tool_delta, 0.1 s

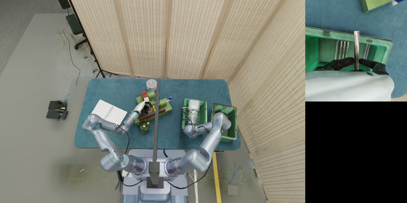R 277 1200 597, -1 99 14, -2 -14 99, 9, tips 1 107 99, -20 120 130, -26 79 87, -42 75 79, -59 69 78. L -30 1182 579, 89 46 0, 6 -10 99, 22, tips 2 93 115, 21 117 144, 30 69 105, 44 68 91, 58 62 77. Camera 1407, -2 88 48, 100 2 0

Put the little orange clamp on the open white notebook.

R481497508508500504491t500500500i500500500 L522512477503513505478t500500500m500500500l500500500
